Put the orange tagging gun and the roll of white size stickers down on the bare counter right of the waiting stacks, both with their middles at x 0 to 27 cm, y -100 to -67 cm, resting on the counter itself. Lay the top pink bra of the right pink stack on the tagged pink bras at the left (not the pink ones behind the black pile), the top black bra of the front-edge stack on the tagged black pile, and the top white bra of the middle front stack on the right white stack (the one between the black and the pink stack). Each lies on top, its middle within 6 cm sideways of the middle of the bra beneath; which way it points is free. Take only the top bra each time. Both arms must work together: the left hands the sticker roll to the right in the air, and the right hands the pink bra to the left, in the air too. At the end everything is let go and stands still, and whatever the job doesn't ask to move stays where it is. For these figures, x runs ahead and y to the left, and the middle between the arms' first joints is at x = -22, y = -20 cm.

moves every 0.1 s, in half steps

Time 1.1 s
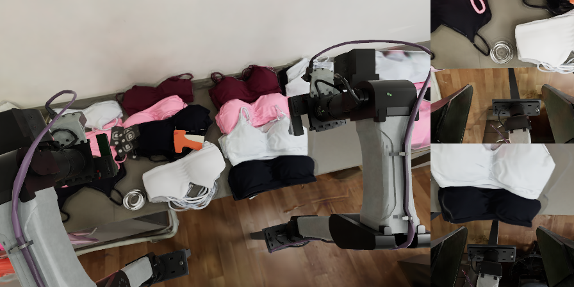C565 R561627325487588545597501526087 L420625291490589545597500522087

R476510505500492498500 L500516498498510501500
R453520509503482497500 L499532496496520501500
R431530514503474495500 L499546494493530502500
R422530516505472495500 L501542494497538503500
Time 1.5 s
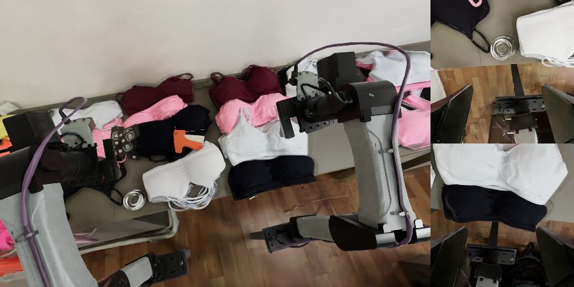C565 R554631326483589542593501536087 L419632290494592539599500515087

R423526521510472494500 L503536495501544504500
R422528525510472494500 L503538495503548505500
R448520520508482494500 L504522499505538503500
R445522524508480494500 L504524499505538503500
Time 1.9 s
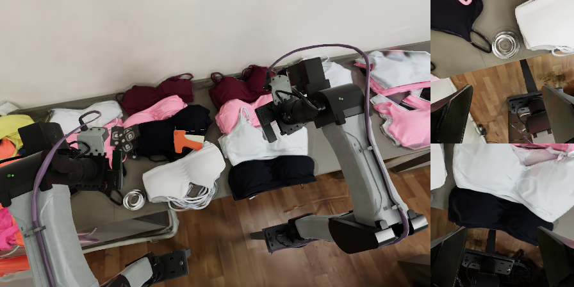C565 R542634327478588541587498549087 L419640288499593536600502497087

R441528525508478492500 L504528501505542503500
R442528521506478493500 L507528498501538502500
R435532521506474491500 L507528498501538502500
R432532525508472492500 L504530499501540502500
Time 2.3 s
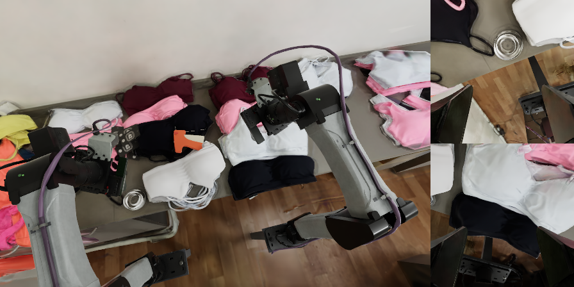C565 R534638329476588540582496558087 L419646288503594534598503483087

R433532523508472492500 L505532497500540500500
R426536524506468491500 L505532495500540500500
R424536525508468492500 L505534497500540500500
R420536524508466492500 L507538496498540500500
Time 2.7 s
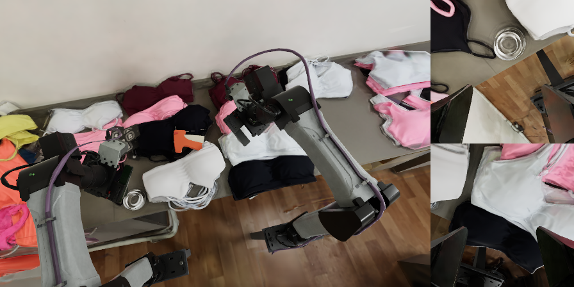C565 R521644332472589536570493571087 L418653286508595529593503464087

R418534524510464492500 L507540496498540500500
R416532525510464492500 L505542495498542500500
R420526526510466492500 L505542497498540500500
R415522527512466495500 L505546497496542499500
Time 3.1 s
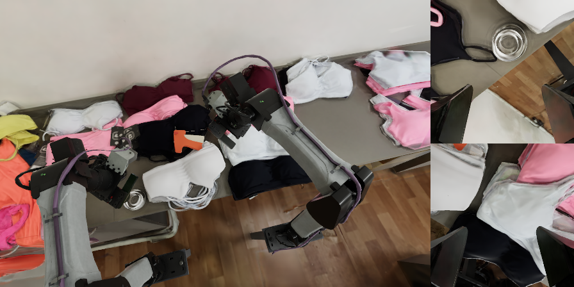C565 R509652334470590531556490582087 L418660285511596524585504447087

R413516528514464495500 L505550497494544499500
R424510525513468497500 L505546495495540497500
R422512525513468497500 L505554495492542498500
R419516522511466496500 L506558493492546498500
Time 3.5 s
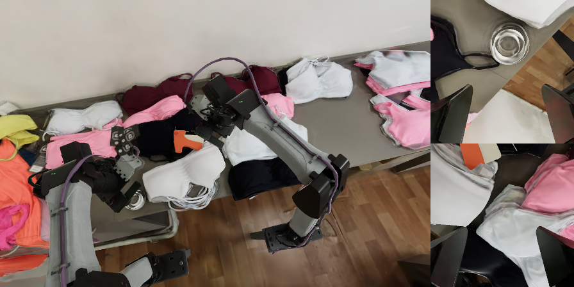C565 R500656336468590529544487589087 L418666285513597520575503434087

R432510519511472498500 L506548493492538498500
R428516518509470498500 L506554493490542498500
R424518517509470498500 L502558492490546500500
R412528516509470498500 L502548490490538500500
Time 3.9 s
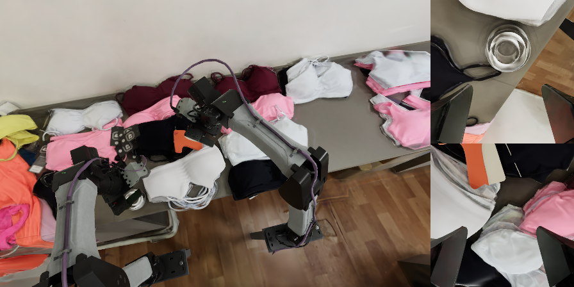C565 R488660340466590528531483594087 L418676284517598512560500420087

R412540508507472498500 L504530491494526499500
R425540503504476499500 L503508495498516500500
R437534504504484501500 L506504493496510499500
R448526504505490503500 L509502490495506497500
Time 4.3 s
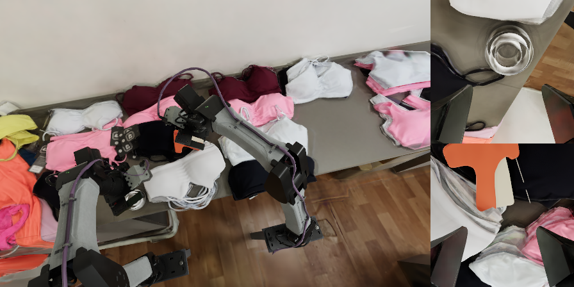C565 R479668340466591525521482596087 L417678284516598511555501416087

R450522502505492503500 L509502490495504497500
R455522499505494503500 L509502490495504497500
R461522501503496503500 L509502488495502497500
R467518502 L509502488495502497500
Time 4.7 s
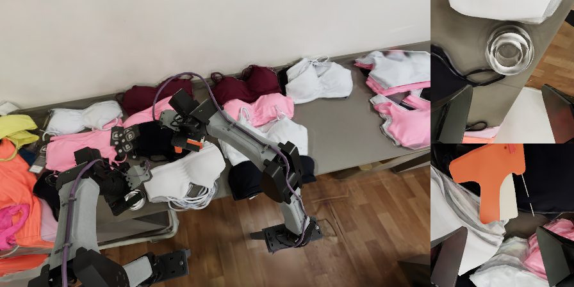C565 R475671340464590525519481596087 L417678284516598511553501415087

R471518501 L509502488495500497500
R471516499 L507502489
R471516499 L506502493
R470518497 L503502497
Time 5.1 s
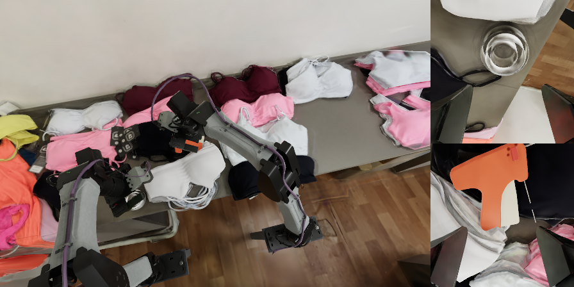C565 R473673340464590524518481597087 L418678283518598509553498415087

R475514500
R480508499
R484504500
R484502500
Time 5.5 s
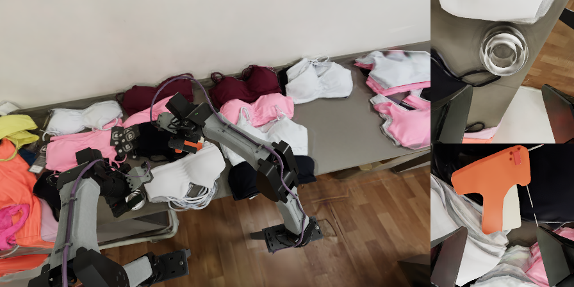C565 R472674340464590524518481597087 L418678283518598509553498415087

R484502500
R484502498
R485502501
R491498502
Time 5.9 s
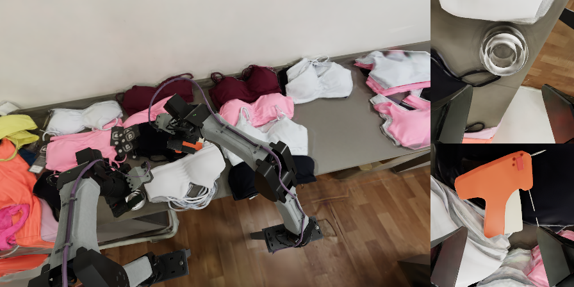C565 R470675339463590524518481597087 L418678283518598509553498415087

R497498503
R501498502
hold
hold
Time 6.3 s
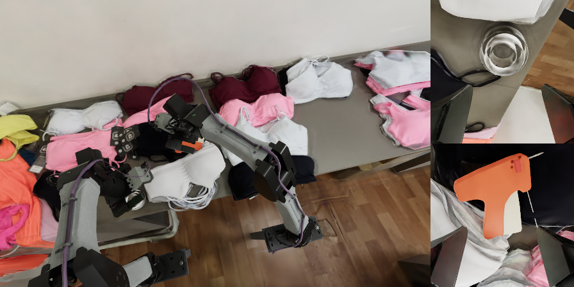C565 R470675339463590525519481596087 L418679283518598509553498415087

hold
R501522504497500495500 L503524505
R500546508492500490500 L504548509
R500564508489502487500 L503564515
R507570506487502485500 L495560528507500504500
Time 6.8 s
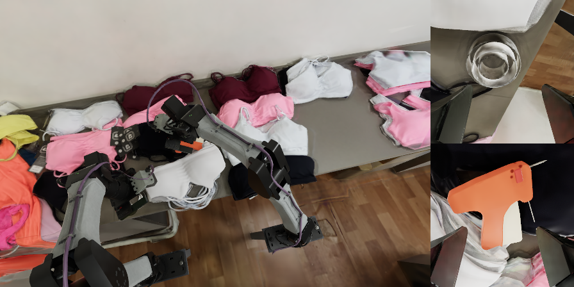C565 R468681341465591523518482597087 L420686280520598503552492415087

R515556499489502485500 L492544533511498505500
R517540498492502490500 L490534535513498505500
R517528498494502492500 L489528530513498505500
R515526497495502495500 L490524526511498505500
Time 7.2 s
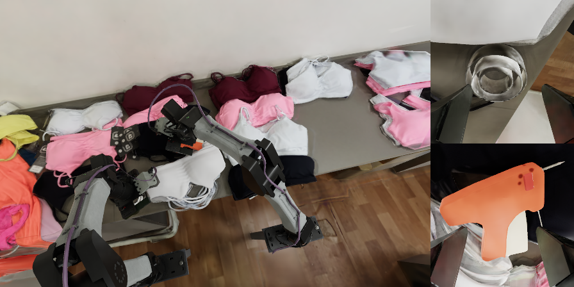C565 R468686341468592521518484597087 L420691281520598505552493415087

R515526497495502495500 L490518524509500504500
R515530497495502495500 L493524521507500504500
R517536496494502492500 L494530517507500504500
R517540496494502492500 L497534512
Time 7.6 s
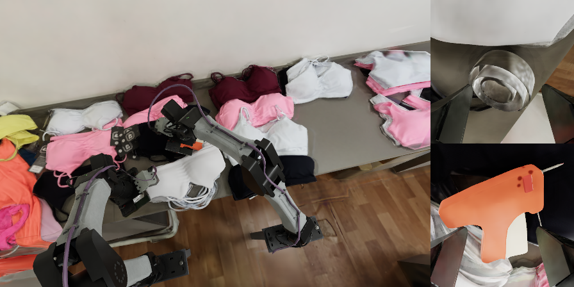C565 R467686342468592522518483597087 L419692284517598509553498415087

R517540496494502492500 L503536505
R517538496494502492500 L504530499
R517534496495502495500 L497512512
R518530494495502495500 L493502521508500502500
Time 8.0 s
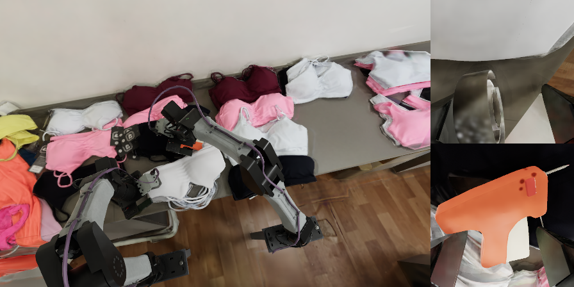C565 R467689342468592522518484597087 L420697282519598505552494415087

R520528494495502495460 L493500521508500502460
R520526494494500492460 L493500521508500502460
R519524488491500494460 L493500519508500502460
R517518490493500494460 L494498517508498502460
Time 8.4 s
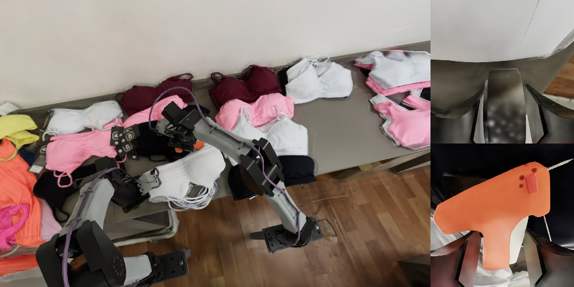C565 R468690342469592523519482597051 L420698282519598506552495415043

R515518489493500494460 L494498515508500502460
R515518489493498494460 L497498512506500501476
R513516489493498494490 L498498508504500501478
R513516489493498494490 L499498506502500500478
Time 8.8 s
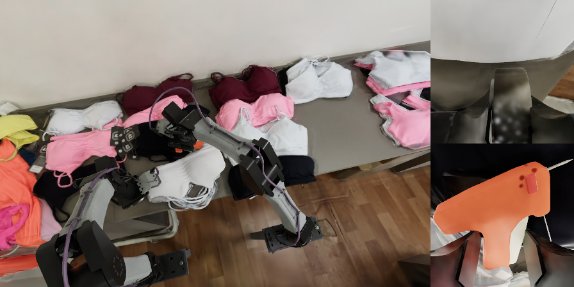C565 R468690342469592523519482597051 L419698284518598508552498415023

R513516487493498494490 L500498502502498500478
R513516487493498494490
R512516486493498496490
R512516486493498494490
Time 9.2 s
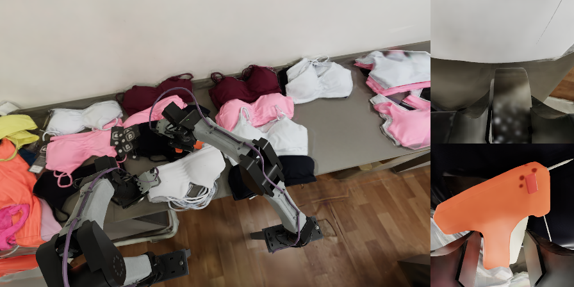C565 R468690342469592523519482597051 L419698284518598509553498415023

R512514486493498494490
R512514486493498494490
R512514486493498494490
R512514486493498494490
R513514489493498494490
R511486490495498497490 L492478498
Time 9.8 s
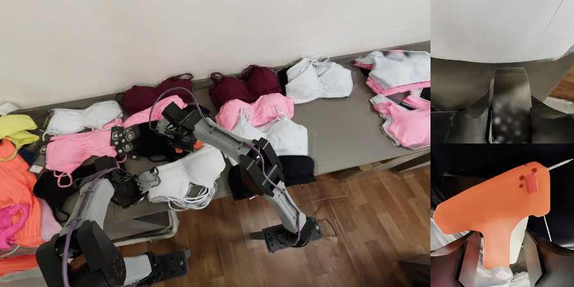C565 R468690342469592523519482597051 L419698284518598509553498415023

R508458492 L484458496
R504434493496498501490 L482436496
R501416496 L484418496
R502406500501500504490 L493412494502504500490
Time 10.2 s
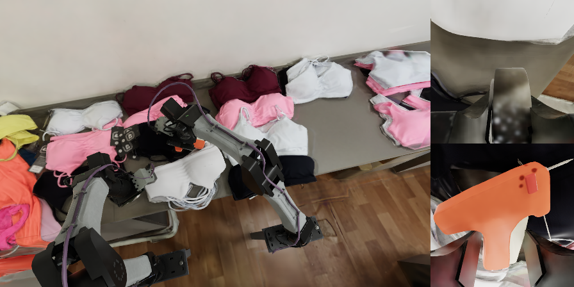C565 R468683342470593521519484597051 L417690286516598511554501416023

R510402502503502505490 L503414488
R537410499499508504490 L508418483499506498490
R564416497498516501490 L510420484
R583418497498520501490 L512424484499504498490
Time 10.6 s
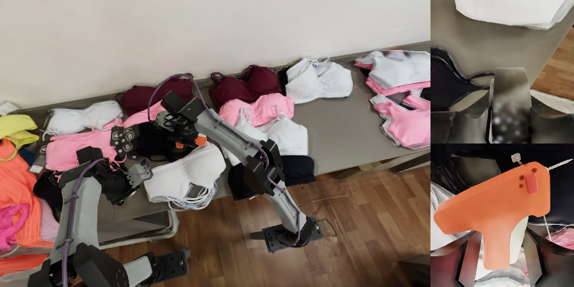C565 R471678342472594521520485597051 L417680286516598513554503416023

R587408496501522504490 L512426486
R587402496504524507490 L513432491499502498490
R587406496506524508490 L514436493501502496490
R571420496507520506490 L514450493
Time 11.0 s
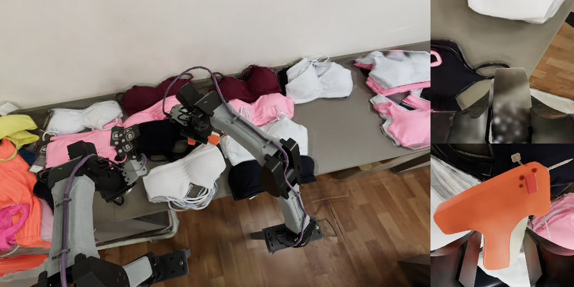C565 R486670341475595521532488594051 L417670287516598515554504416023

R573426497505520503490 L517454496501502496490
R577430498505522503490 L518456500501500494490
R585432496503524503490 L519454505
R595428498506526501490 L520456509503496495490
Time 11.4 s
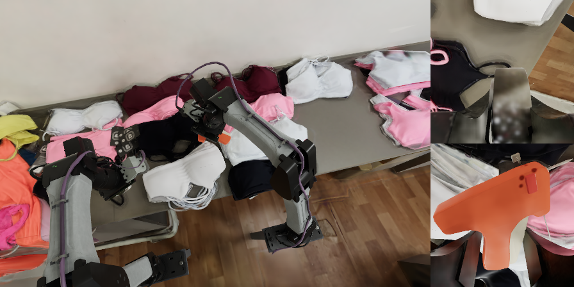C565 R497667341478595521541490590051 L419665288517597517554505416023

R597426501508526502490 L524460512502496492490
R599430499508526502490 L523462514502494490490
R574440499508520502490 L519470509502496492490
R576444500508520500490 L524476518503494488490
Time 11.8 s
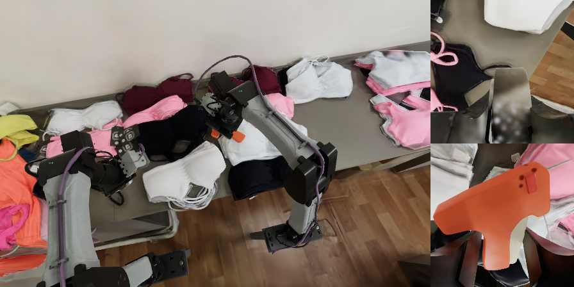C565 R509662341481595523552490585051 L421660291519596521556507418023

R582448499506520499490 L530480528501492486490
R593448500506522499490 L536476539506492485490
R604446504509524498490 L539482551507490481490
R604448504511524498490 L540490555508486477490
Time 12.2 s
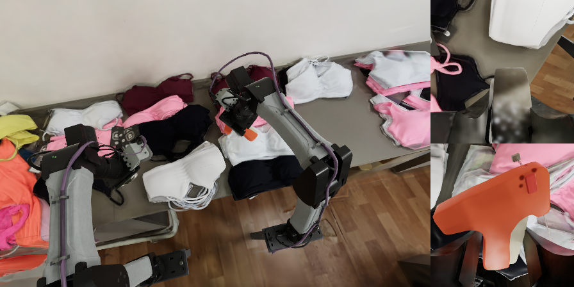C565 R522660343484596524561490578051 L427658296525594524560505420023

R590452501509520498490 L535492558509486480490
R590456503509518498490 L538492567513486480490
R591458505511518496490 L540488575517486479490
R582462503511516496490 L534486574517488481490
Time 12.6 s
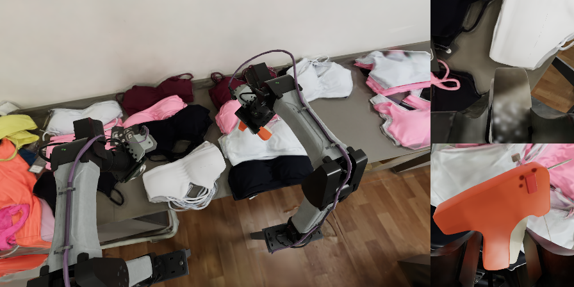C565 R536660344489596525570490570051 L433658302532590529565501424023

R585460506511514496490 L537486577517486479490
R586460510513514497490 L541484580515486479490
R578460510513512497490 L539484571515488481490
R582460509514514495490 L542482574515490479490
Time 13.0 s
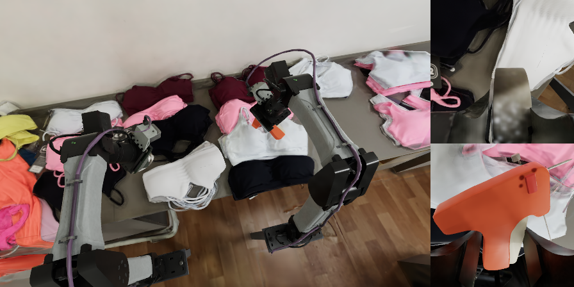C565 R548660346492596525577490563050 L439657310538586535569498428023

R582460511514514495490 L546482575516490477490
R574460509514512495490 L541482569513492479490
R580460511514514495490 L547480571514492477490
R584460512514514495490 L551476572514492475490
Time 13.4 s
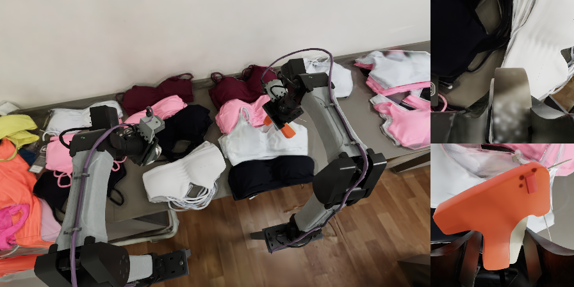C565 R559660348495596526583489555050 L446657317545580539572493431023

R575462512514512495490 L548476567514494477490
R581462513514512493490 L554476568512494474490
R582462518514512493490 L555474569510494474490
R574462518514512493490 L553474564512496476490
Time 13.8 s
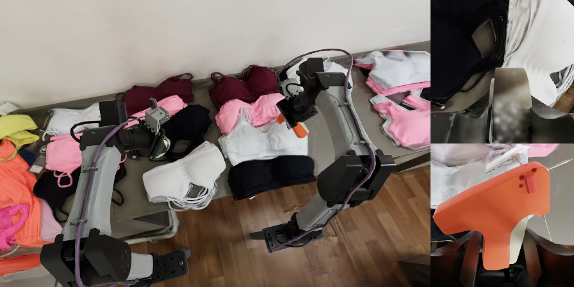C565 R572660348499596526587488547050 L454655323553574542573486433023

R581464523512514493490 L555472561510498474490
R584468528512514493490 L558470559511498472490
R581472530512512493490 L556470559510498474490
R586486527508512492490 L558470557510500474490
